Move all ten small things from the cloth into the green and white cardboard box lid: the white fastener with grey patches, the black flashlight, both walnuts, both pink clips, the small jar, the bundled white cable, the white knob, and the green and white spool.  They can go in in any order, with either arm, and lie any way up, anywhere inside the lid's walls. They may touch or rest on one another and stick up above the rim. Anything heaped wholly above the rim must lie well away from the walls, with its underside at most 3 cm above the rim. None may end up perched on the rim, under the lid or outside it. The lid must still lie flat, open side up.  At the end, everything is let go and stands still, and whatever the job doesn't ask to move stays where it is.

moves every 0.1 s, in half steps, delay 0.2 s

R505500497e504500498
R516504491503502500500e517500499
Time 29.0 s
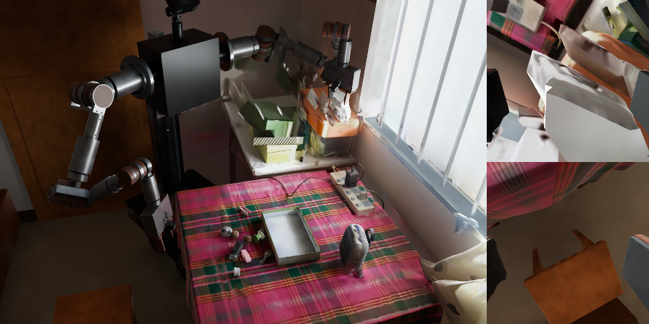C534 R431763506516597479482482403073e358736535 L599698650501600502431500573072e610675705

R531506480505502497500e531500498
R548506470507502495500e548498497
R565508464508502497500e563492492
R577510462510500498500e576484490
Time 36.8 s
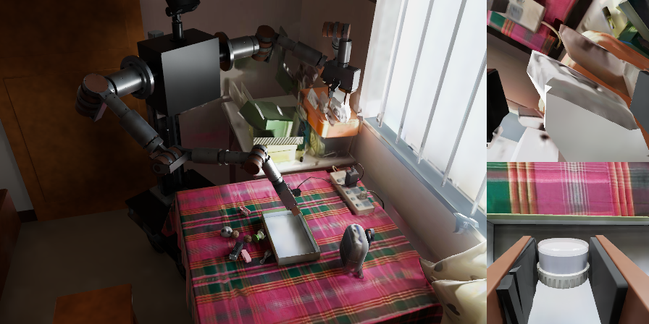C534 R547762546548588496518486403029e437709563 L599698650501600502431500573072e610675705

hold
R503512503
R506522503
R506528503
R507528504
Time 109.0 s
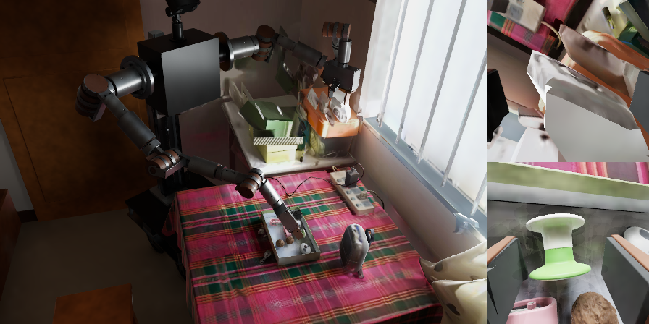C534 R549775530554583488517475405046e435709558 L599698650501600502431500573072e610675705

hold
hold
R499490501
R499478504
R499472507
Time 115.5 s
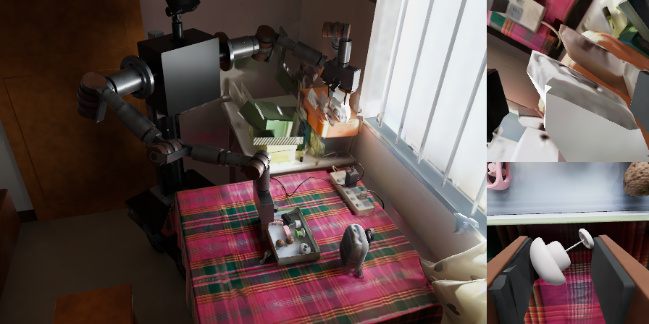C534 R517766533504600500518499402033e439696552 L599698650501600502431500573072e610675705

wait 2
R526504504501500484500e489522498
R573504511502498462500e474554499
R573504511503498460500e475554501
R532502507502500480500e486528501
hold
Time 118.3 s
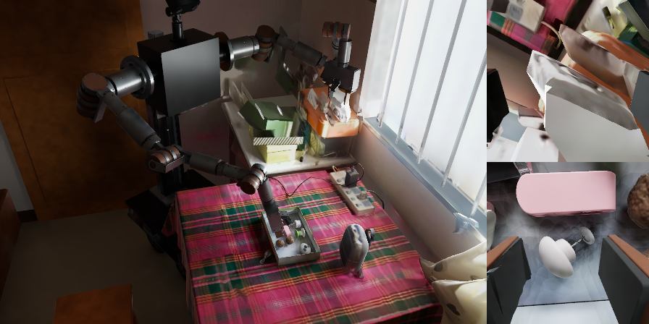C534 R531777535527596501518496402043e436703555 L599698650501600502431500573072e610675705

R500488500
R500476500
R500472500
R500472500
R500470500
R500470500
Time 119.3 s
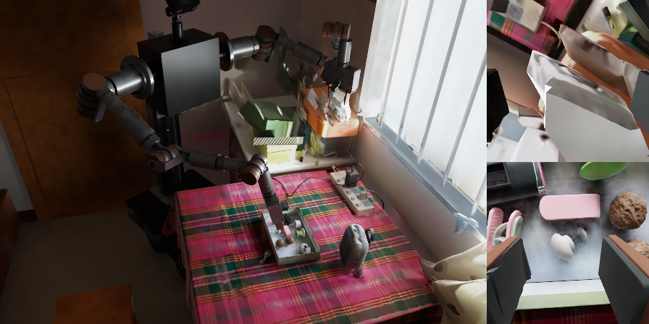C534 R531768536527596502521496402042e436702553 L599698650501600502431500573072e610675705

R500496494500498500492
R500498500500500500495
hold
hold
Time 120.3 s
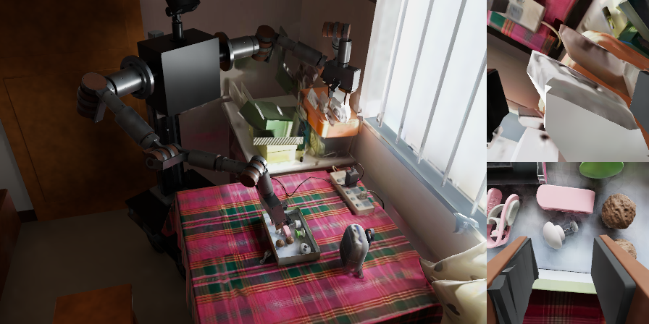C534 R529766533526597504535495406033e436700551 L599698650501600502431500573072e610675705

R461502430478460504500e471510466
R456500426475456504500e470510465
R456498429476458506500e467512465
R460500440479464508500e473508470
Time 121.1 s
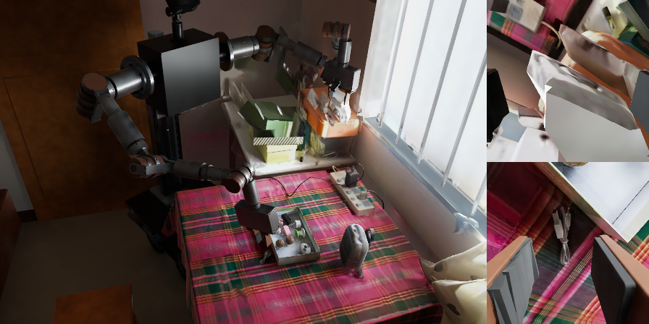C534 R515765509522597488577475442033e426703539 L599698650501600502431500573072e610675705

hold
hold
hold
R498510493
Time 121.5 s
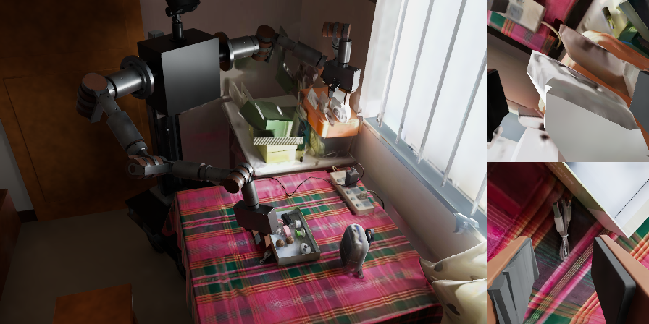C534 R515765508522597488578475443033e425704539 L599698650501600502431500573072e610675705

R496520486
R495524485500498500500
R496522486
R500524492
R504526496
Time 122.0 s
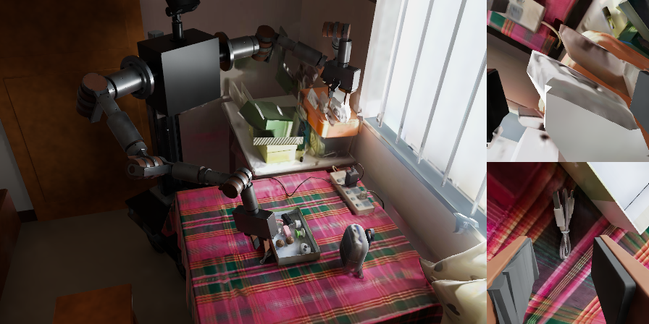C534 R514769506522597487579475444033e425704539 L599698650501600502431500573072e610675705

R505526497
R505526497
R505528497
R503516500
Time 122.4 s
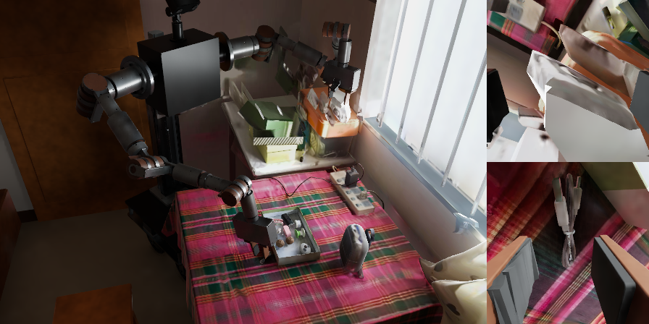C534 R514775504522597488579475444033e425704540 L599698650501600502431500573072e610675705

R501508501501500501495
R503510500500500500495
R503506500500500500492
R500502500500500500492
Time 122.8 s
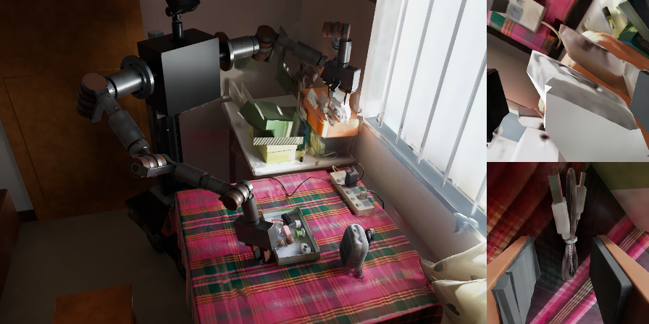C534 R515778503522597488579475444031e427703541 L599698650501600502431500573072e610675705

R500500500500500500492
R499502499500500500492
R501500499500500500492
R500500500500500500492
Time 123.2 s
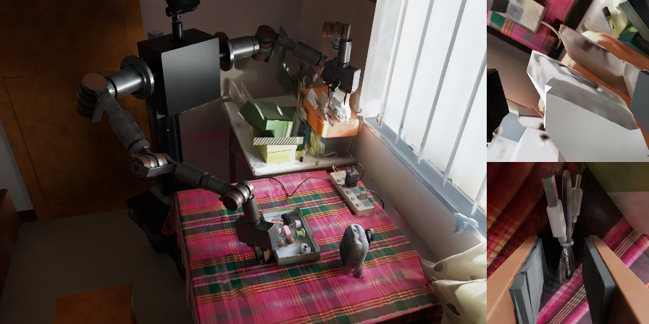C534 R515779503522597488579475444021e428702541 L599698650501600502431500573072e610675705

R500500500500500500493
R500500500500500500494
R500500500500500500495
R500500500500500500495
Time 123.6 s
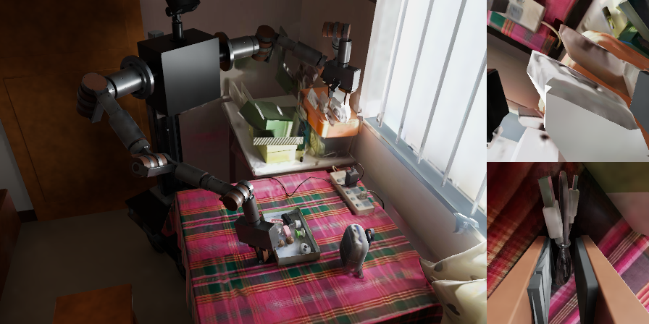C534 R516779503522597488579475444012e428702541 L599698650501600502431500573072e610675705

R500500500500500500495
R500500500500500500495
R500500500500500500495
R500500500500500500495
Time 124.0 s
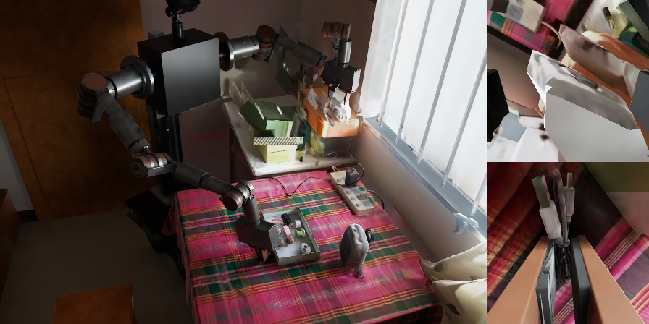C534 R516779503522597488579475444008e428702541 L599698650501600502431500573072e610675705

R500488500500500500506
R500476500
R501472499
R500472497
R501470499
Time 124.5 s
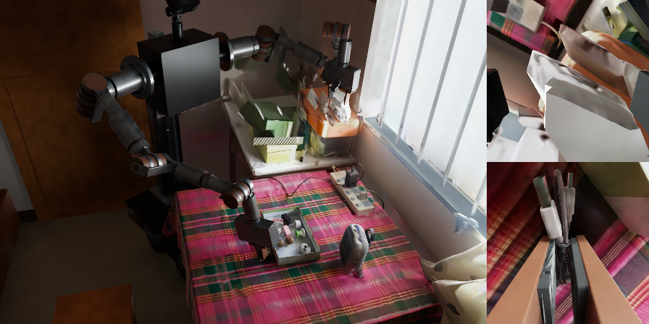C534 R515776504522597488579476444007e427702541 L599698650501600502431500573072e610675705

R500472500
R500472500
R501476499
R508478500500516500500
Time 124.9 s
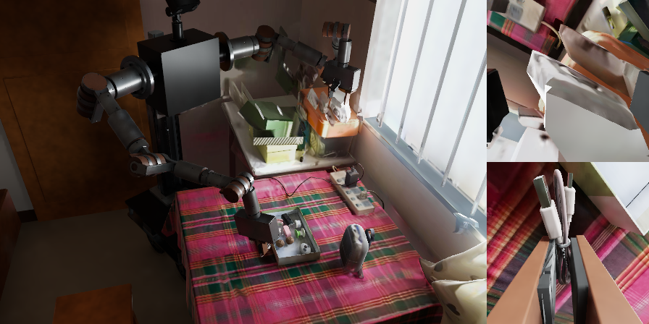C534 R515770504522597488579476444007e427701540 L599698650501600502431500573072e610675705

R516478503500532500500
R512486505500518500500
R504496504
R500500500
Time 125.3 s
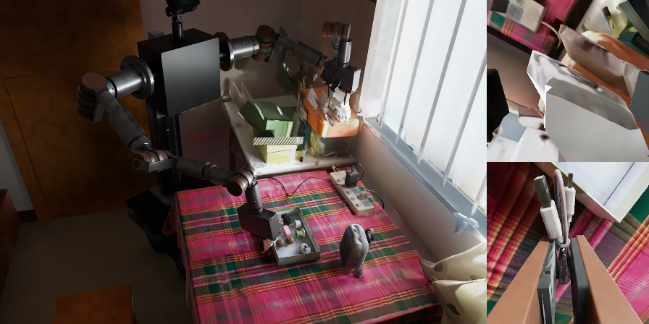C534 R517766504520597485571475434008e429699540 L599698650501600502431500573072e610675705

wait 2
R525504511499502489500e495520506
R577504540501504460500e478562518
R601498564505506443500e463592526
R570496557506506454500e466574523
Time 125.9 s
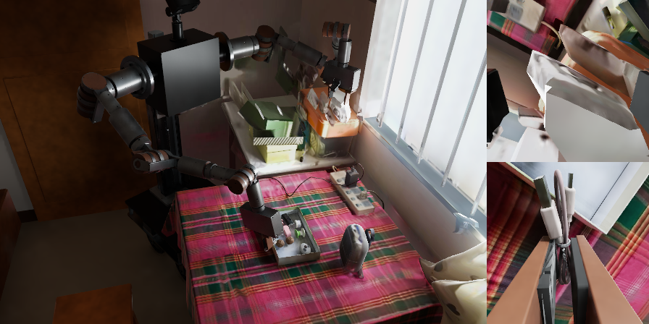C534 R523765506528595484568469433008e429701541 L599698650501600502431500573072e610675705

R524500527503502481500e482534511
R503502505
R500500500
hold
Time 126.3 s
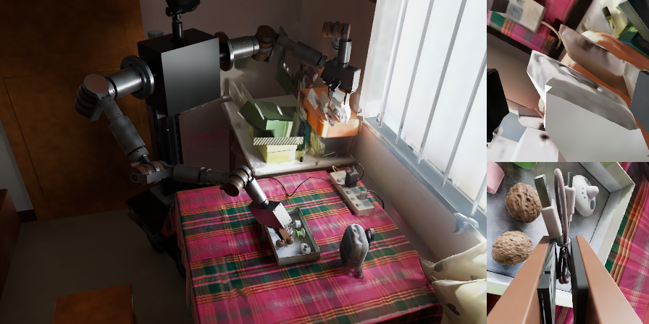C534 R535764515551585486556455431008e424713545 L599698650501600502431500573072e610675705

hold
R508508497
R517518496
R517518496
R514518496
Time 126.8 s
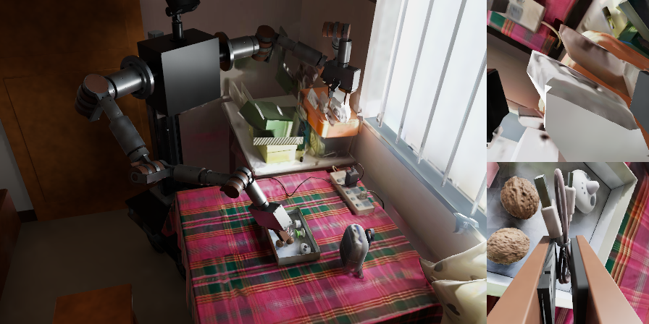C534 R536766514550585486556455430008e424712545 L599698650501600502431500573072e610675705

R509522492
R507524493
R508524491
R508524491
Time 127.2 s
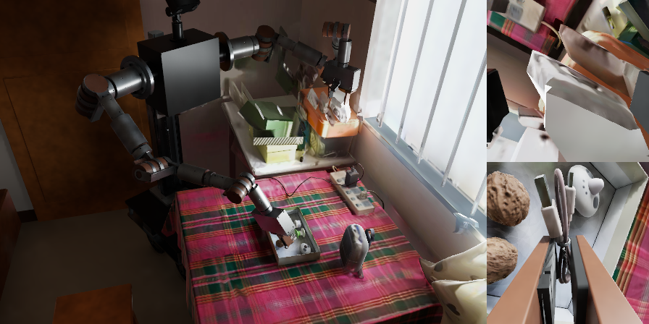C534 R538770512550585486556455430008e427710547 L599698650501600502431500573072e610675705

R507518493
R504512496
R504506498
R501502499500500500516
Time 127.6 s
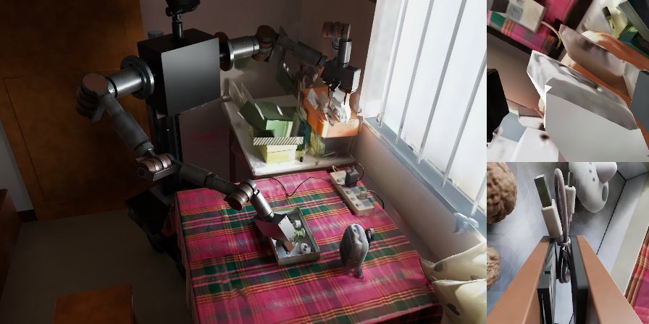C534 R539775511550585486556455430007e430708548 L599698650501600502431500573072e610675705

R500500500500500500516
R500500500500500500506
hold
hold
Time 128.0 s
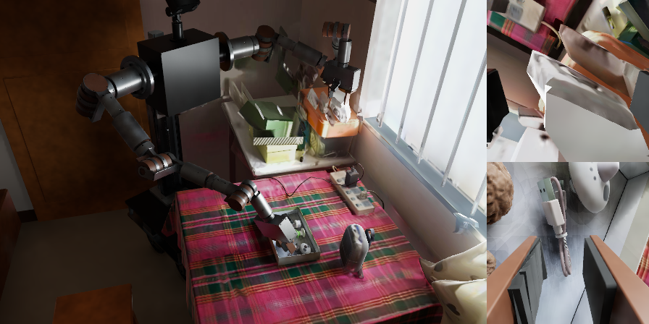C534 R540776510550585486556455430023e430707548 L599698650501600502431500573072e610675705

hold
R496490504
R492480509
R495476512
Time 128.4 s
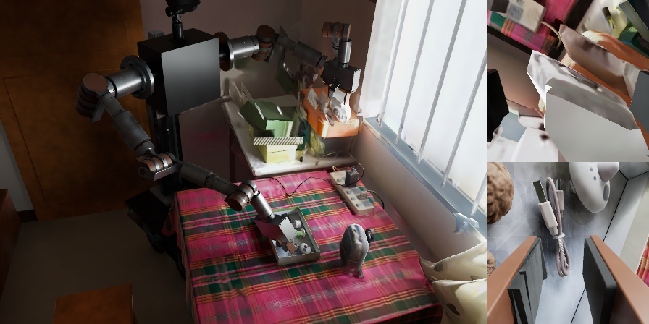C534 R540775511551585486556455430023e430707548 L599698650501600502431500573072e610675705

R492476509
R495480506
R493482505
R492478509
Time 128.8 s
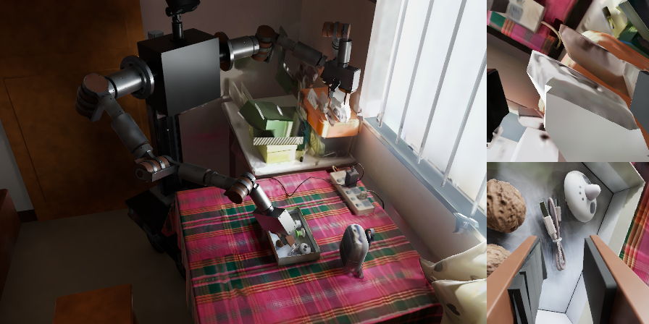C534 R539769513551585486556455431023e428710547 L599698650501600502431500573072e610675705

R492476509
R492476509
R493482507
R495482506500500500540
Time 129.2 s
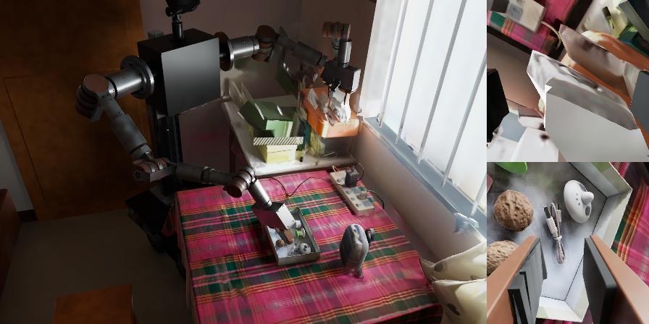C534 R537764515551585486556455431023e426711546 L599698650501600502431500573072e610675705

R493480507500500500540
R496488504500500500529
R499498501500500500510
hold
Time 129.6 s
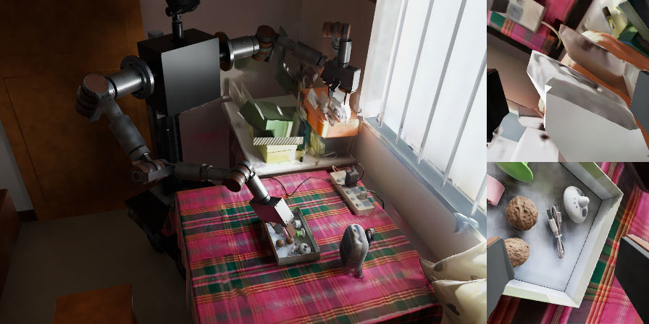C534 R536760516551585486556455431066e425712545 L599698650501600502431500573072e610675705

hold
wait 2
R496488502e497502497
R482460508e488504489
R464432513e475510480
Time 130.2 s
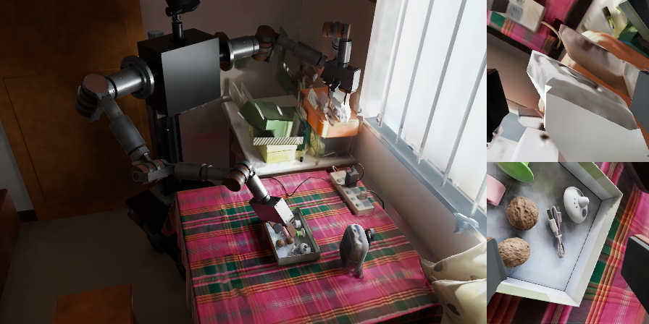C534 R536760516551585486556455431071e424712545 L599698650501600502431500573072e610675705

R451424518e470512476
R450434520e470510479
R464458513e481508486
R486484504e491504495
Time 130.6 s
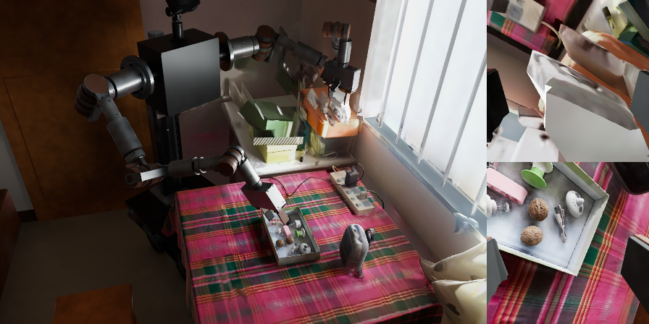C534 R528746520551585486556455430071e420713542 L599698650501600502431500573072e610675705

hold
hold
hold
hold
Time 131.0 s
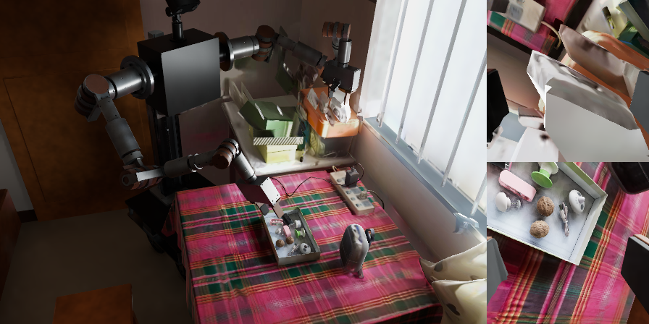C534 R525743521551585486556455431071e418714540 L599698650501600502431500573072e610675705

hold
hold
hold
hold
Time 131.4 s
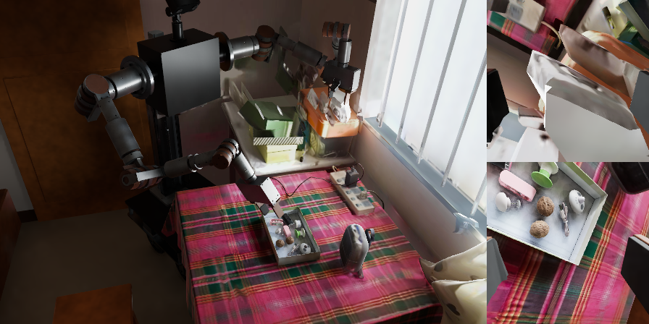C534 R525743521551585486556455431071e418714540 L599698650501600502431500573072e610675705

hold
hold
hold
hold
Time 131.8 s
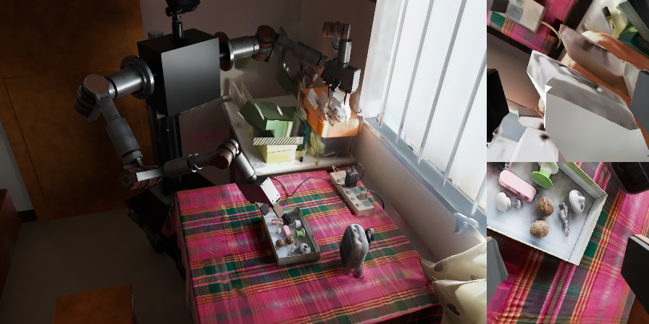C534 R525743521551585486556455431071e418714540 L599698650501600502431500573072e610675705

hold
hold
hold
hold
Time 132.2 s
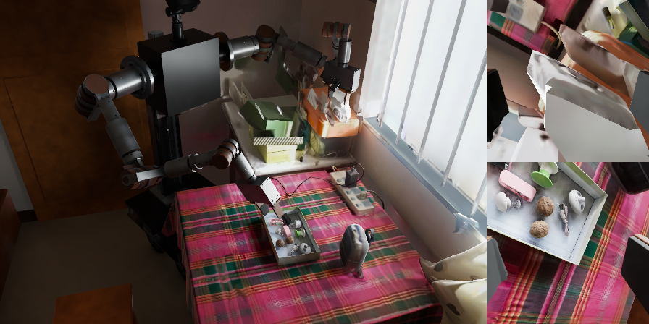C534 R525743521551585486556455431071e418714540 L599698650501600502431500573072e610675705

done
